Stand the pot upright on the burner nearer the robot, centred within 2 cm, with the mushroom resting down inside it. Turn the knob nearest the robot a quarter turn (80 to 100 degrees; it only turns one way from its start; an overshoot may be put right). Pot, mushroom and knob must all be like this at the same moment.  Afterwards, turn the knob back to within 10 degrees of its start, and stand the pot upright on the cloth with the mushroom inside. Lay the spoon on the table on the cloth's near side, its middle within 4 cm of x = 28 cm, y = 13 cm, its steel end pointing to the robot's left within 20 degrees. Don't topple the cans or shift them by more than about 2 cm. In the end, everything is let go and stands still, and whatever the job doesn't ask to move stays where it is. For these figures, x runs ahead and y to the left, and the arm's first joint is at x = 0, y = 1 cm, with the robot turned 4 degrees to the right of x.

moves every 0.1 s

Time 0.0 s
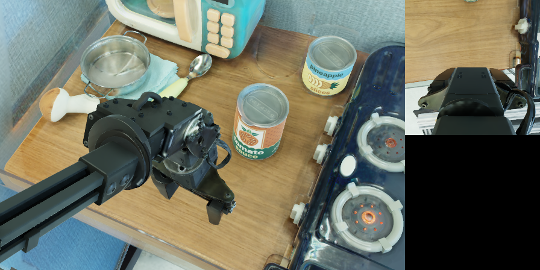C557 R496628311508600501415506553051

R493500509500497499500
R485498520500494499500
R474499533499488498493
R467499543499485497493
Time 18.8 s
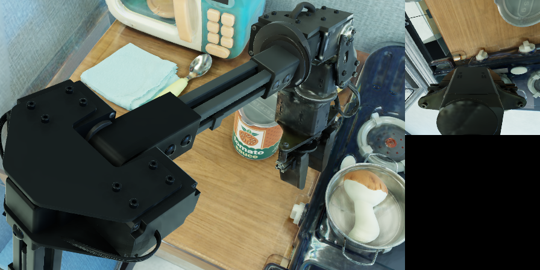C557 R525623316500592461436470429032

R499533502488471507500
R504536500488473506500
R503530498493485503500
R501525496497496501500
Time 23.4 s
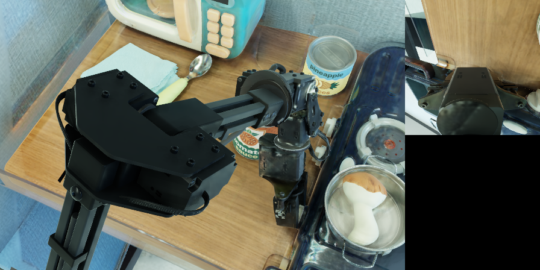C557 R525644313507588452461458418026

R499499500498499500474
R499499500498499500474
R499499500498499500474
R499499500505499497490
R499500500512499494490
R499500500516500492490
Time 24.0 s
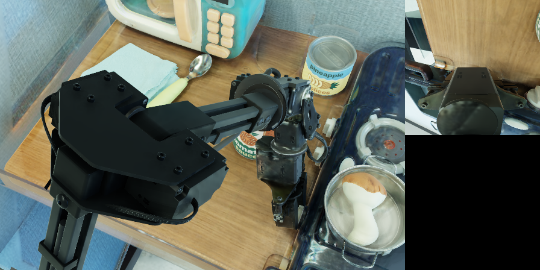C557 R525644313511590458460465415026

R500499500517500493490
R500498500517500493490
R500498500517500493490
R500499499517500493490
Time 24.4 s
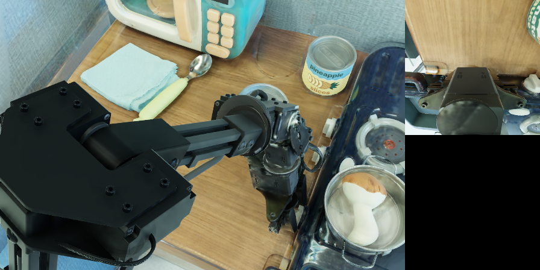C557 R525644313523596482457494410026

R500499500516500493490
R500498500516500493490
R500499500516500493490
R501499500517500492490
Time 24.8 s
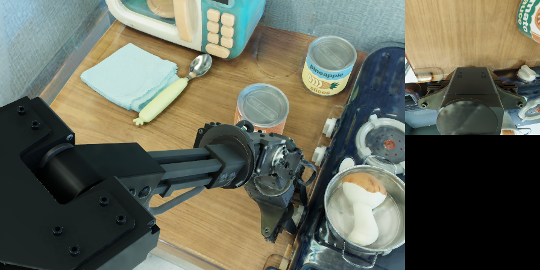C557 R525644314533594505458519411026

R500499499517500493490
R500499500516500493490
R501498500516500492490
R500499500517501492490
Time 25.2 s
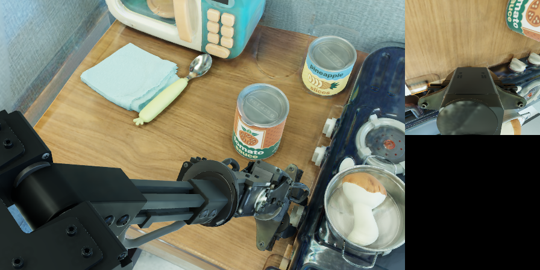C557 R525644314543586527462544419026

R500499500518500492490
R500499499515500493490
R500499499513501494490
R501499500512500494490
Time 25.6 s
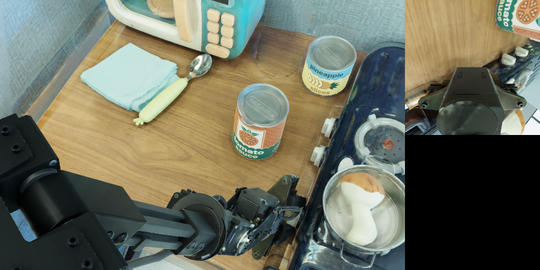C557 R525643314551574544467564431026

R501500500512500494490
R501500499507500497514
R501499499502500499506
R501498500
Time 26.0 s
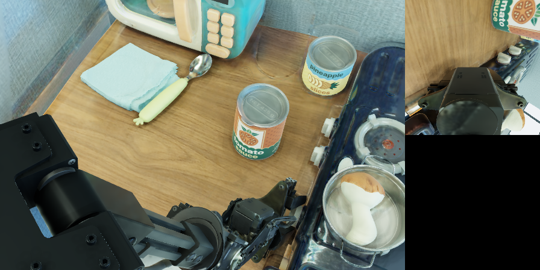C557 R525643315553568550470571436033

hold
hold
hold
hold
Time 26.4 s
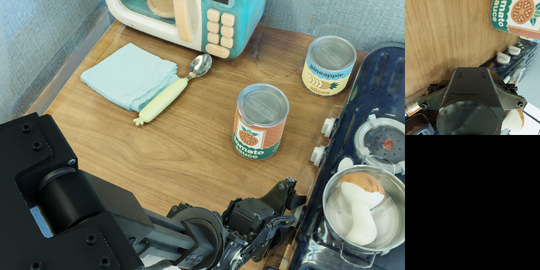C557 R525643315554568550470571436032

hold
hold
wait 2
R500500500500500500467
R500500500500500500467
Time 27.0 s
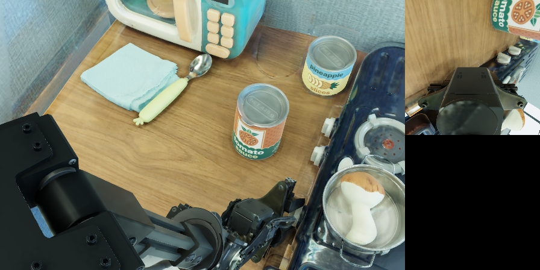C557 R525643315554568550470571436026

R501500501500500500474
R500501500500500500474
R500500500500500500474
R501499501495500502490
R500500500490500504490
R499501500487500506490
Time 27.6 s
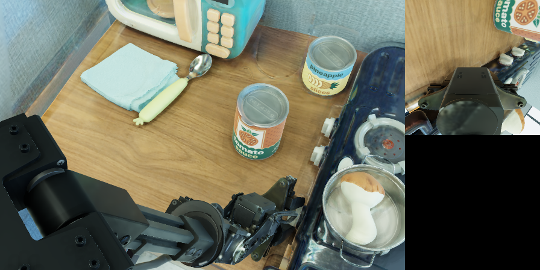C557 R525643315551573545468565431026

R499500500487500506490
R499500500485500507490
R499500500483500508490
R499500501483500508490
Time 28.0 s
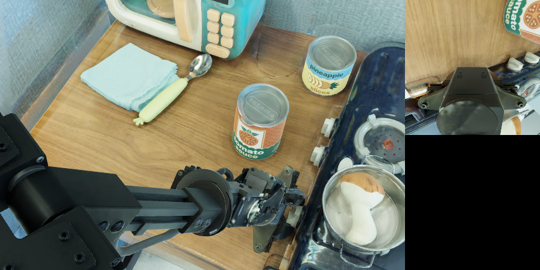C557 R525644314543586526463544418026

R499501500483500508490
R500500501484499507490
R500500501484499507490
R500500502484500507490
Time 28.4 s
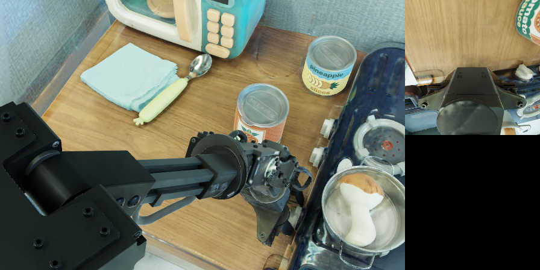C557 R524644313533594505459519411026

R500500502484500507490
R500500502484500507490
R500500501484500507490
R500501501484500507490
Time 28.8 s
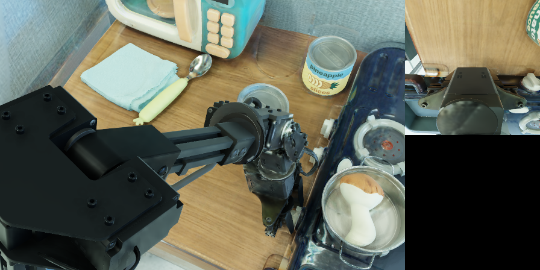C557 R524644313522596482459493409026

R500501501484500508490
R500500501484500508490
R500500501484500507490
R500500501484500507490
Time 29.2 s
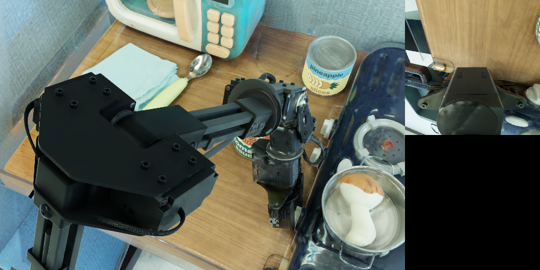C557 R524644313511591461461468414026

R500500501483500507490
R501501501489500504490
R501501502495499502490
R502500501499500500514
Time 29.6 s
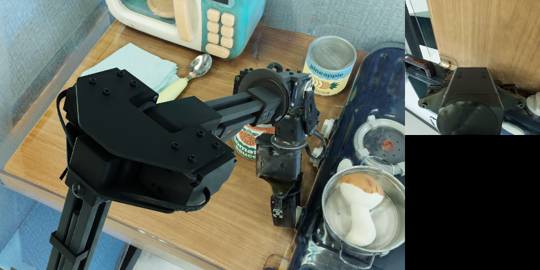C557 R524644312506586449463455419027

R501500501499500500513
R501499500499500500511
hold
hold
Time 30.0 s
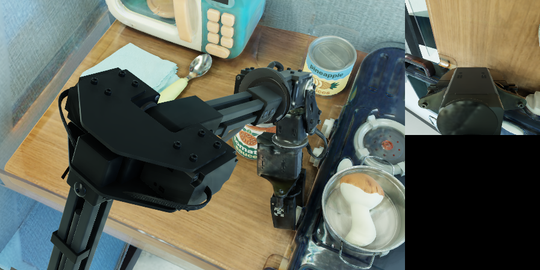C557 R524644313506586449463455419038

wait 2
R499500500508500496500
R500500501516500492500
R498499499520500491500
R499497499521501491500
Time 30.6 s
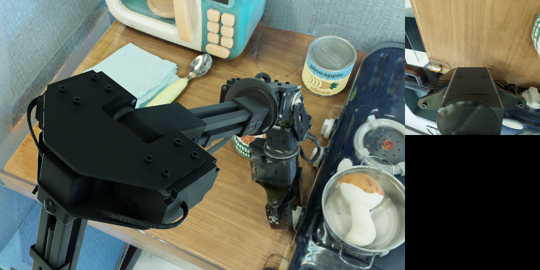C557 R524645314517593467462475411038

R500497499518501493500
R499498498515502494500
R499498498508502497461
R499498497502501500461
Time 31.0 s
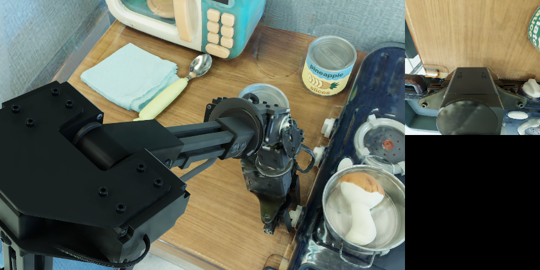C557 R523645313523596482461492408026

R500499499501501500474
R500500500501501500474
R500499500502501500474
R499499500494501504490
R499500500486501507490
R499500500483501508490
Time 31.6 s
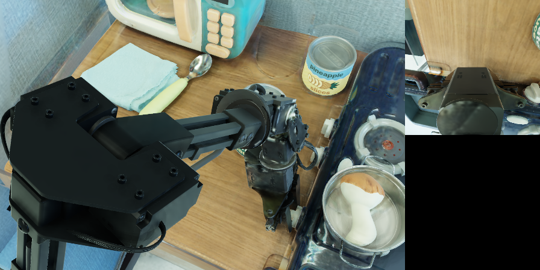C557 R523645313517594471461479410026

R499501501483500508490
R500501501484500507490
R500501502484500506490
R500501501489500504490
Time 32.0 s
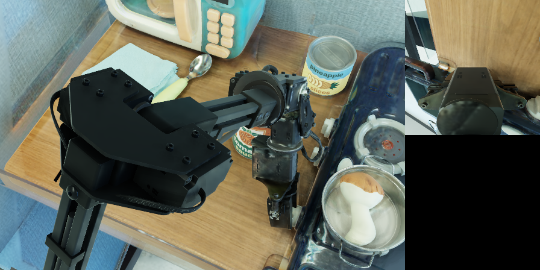C557 R523644313507587452464457417026

R501501502495500502490
R501500500497500500514
R500499499498500500511
R500499499498500500509
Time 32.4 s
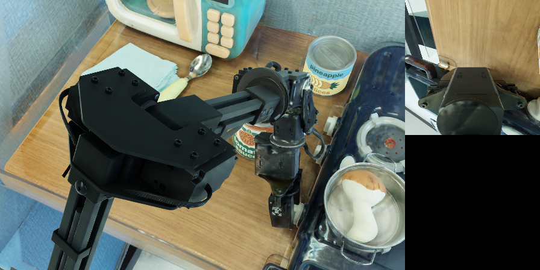C557 R524644313506586449464454419036

hold
hold
hold
R499494503
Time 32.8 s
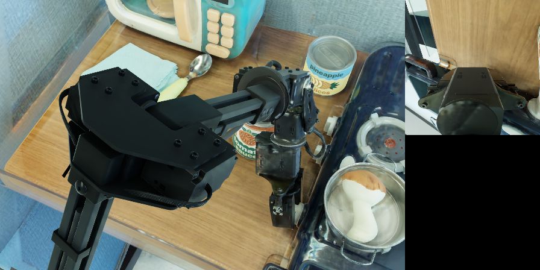C557 R524644313506586449464454419036

R499488506
R497480507504505498500
R495474507508509496500
R493467503514517493495
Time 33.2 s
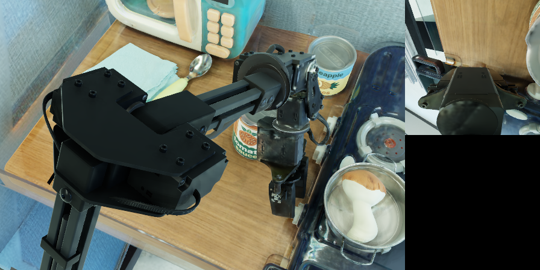C557 R523636315505588452453459421036

R492462500519523490495
R497464495521525488494
R500469492522525488500
R509478485522526488494
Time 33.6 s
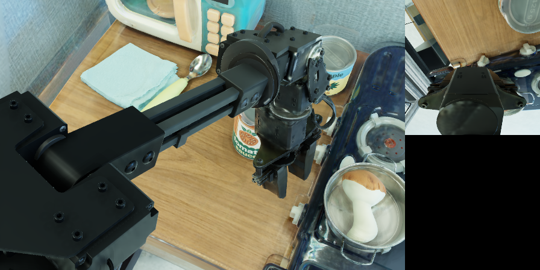C557 R521623314508597476424490436029

R515485481521527489495
R520493478520527489494
R523500476520527489500
R516506482515521492500
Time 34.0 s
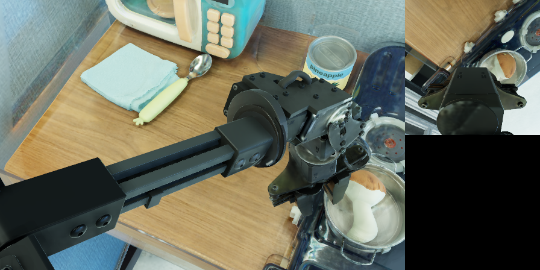C557 R529621307519598498407517467022

R510510490510514495500
R504508497505507498500
R500503499502503500500
hold
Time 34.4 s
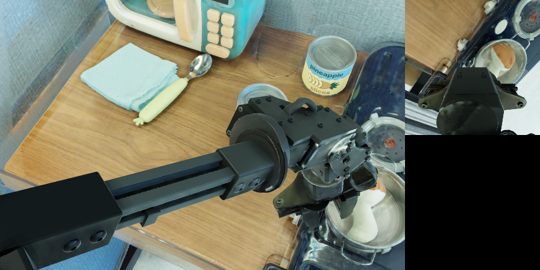C557 R530623306522598502405521476022

hold
R494496505500491500500
R489490509499481500500
R480494516497472501500
R473500521496468501500
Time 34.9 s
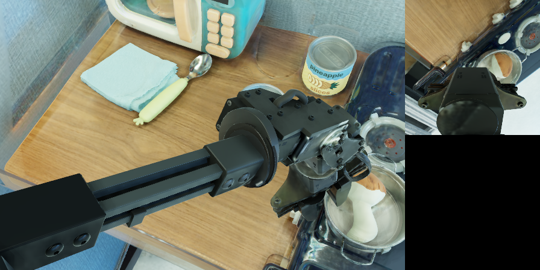C557 R527621308522597505415522452022

R475513520496466501506
R481521515496465502506
R491529508496467502507
R498535504496469501500
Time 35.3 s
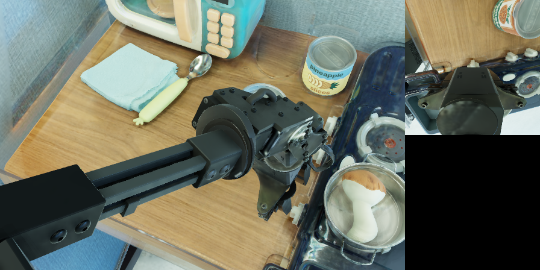C557 R522628313518598509450517415030

R500534501497483502500
R501528500498495502500
R500516500
R499506500
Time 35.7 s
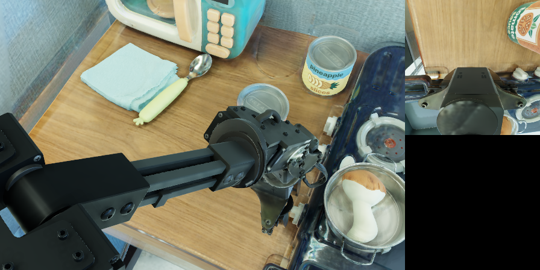C557 R522637314515599508459513410031

R499502501
R499502501
hold
hold
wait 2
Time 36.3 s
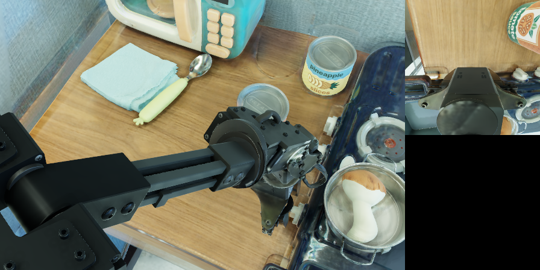C557 R522637314515599508460514410031

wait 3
R502508501
R503516503501501500500
R504516501
R505513499
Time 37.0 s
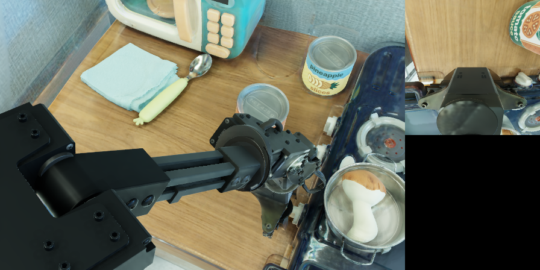C557 R522642315515599509460514410031

R504506499499501500469
R502502499500501500469
R502499500500500500482
R502499499500500500489
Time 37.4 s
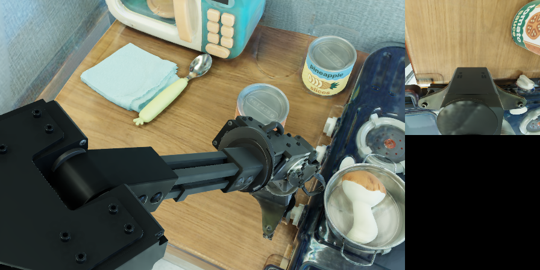C557 R522644315514599509460514409011

R501499499500501500489
R501500499500501500489
R501500499493501503490
R501499498487500505490
R500501499488500505490
R500501500491500504490
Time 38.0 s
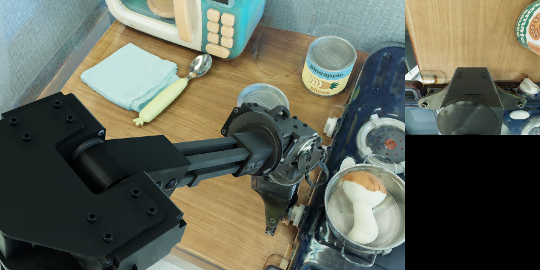C557 R522644315509600498460502408011

R500501499494500503490
R499501498495499502490
R498500497496499501515
R498501497497499501515
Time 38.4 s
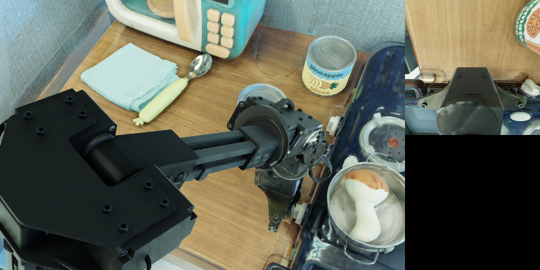C557 R523644315507600494459497409018

R498501498498499501511
hold
hold
hold
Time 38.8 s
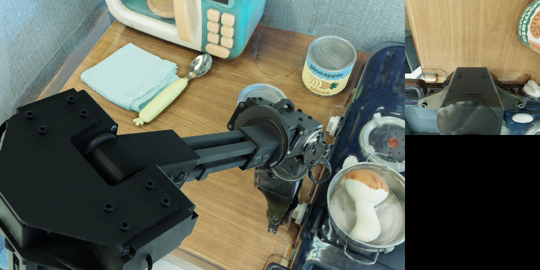C557 R523644314506600493459496409024

hold
R497487501
R494475502
R494466502504512497500
R496457502508524493500
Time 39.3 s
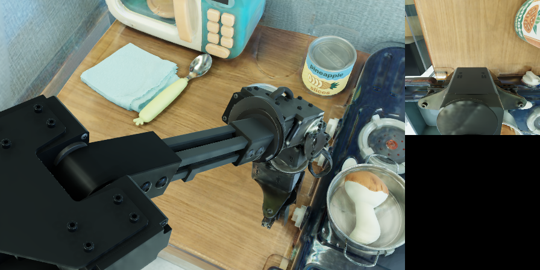C557 R521638313505599490451494413025

R499457499509527493500
R500459497510527493500
R508469492510528493500
R515478488510528493500
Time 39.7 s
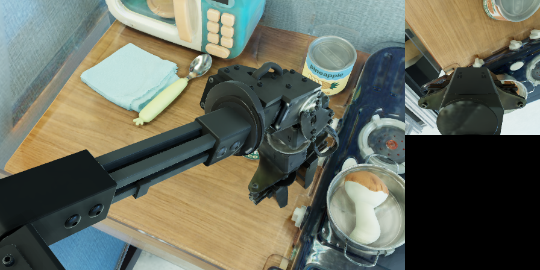C557 R522623312514599498419510442025

R522490483510528494500
R527498480510528494500
R521506487507522496496
R512510494505514498500
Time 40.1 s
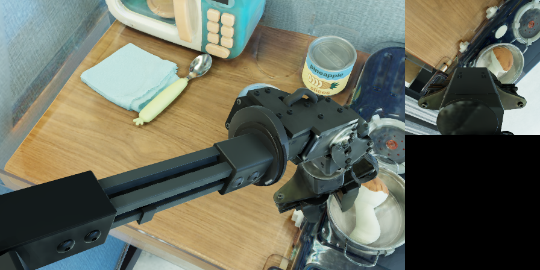C557 R530621306522598503406522473023

R504508499503507499500
R501504500
hold
hold
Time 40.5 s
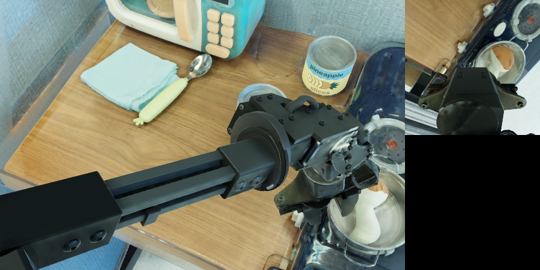C557 R531623306522598503405522477021

hold
R505509500
R508517498
R506521498
R504520499
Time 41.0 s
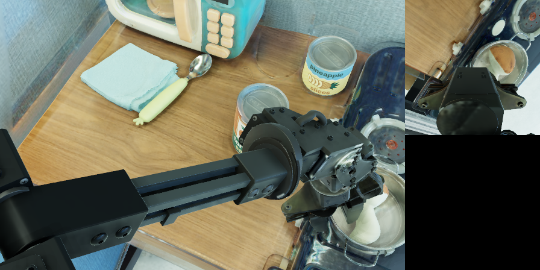C557 R533628306523597504405523479021

R501512500500499500478
R500505500500499500478
R500501500500500500491
R500500500500500500492
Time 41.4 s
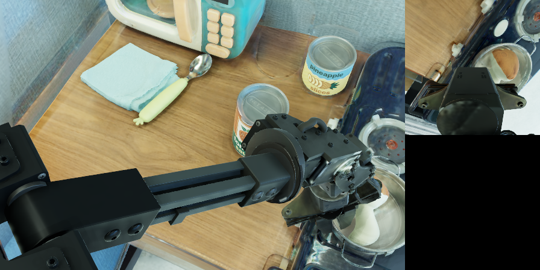C557 R534630306523597504405523478008

R500501500500500500492
R500501500500500500492
R500490500
R500480500
R500477500
R501478501
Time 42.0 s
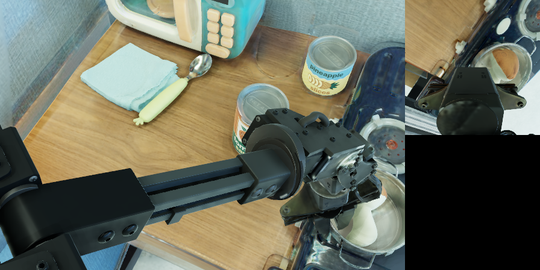C557 R532629305520598502404520478008

R502483502
R501491501
R500494501
R501495501
R500495501
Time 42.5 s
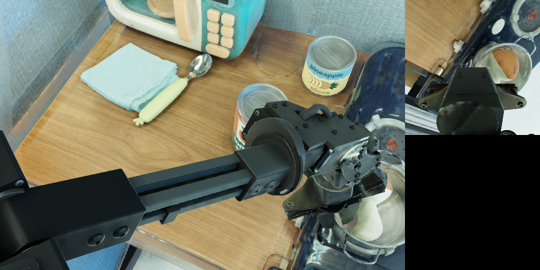C557 R533625306521598502405521478008

R500495501
R501496500
R501498500
hold
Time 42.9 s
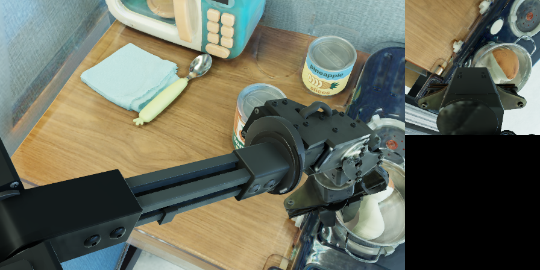C557 R533624306521598503405522478008

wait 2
R485500504
R471499507500498500492
R454499510500497500492
R443500515500495499492
